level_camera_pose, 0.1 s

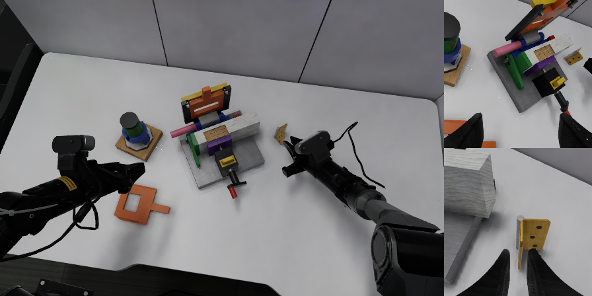R 178 803 346, -46 49 74, 84 -1 54, 13. L -189 637 221, 48 68 55, 87 -46 -19, 60. Camera 870, 0 92 38, 100 0 0
R544701337454549574584499554013 L453659305548568555587454481060

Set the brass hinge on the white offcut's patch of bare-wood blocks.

R545702337454550574585499553012
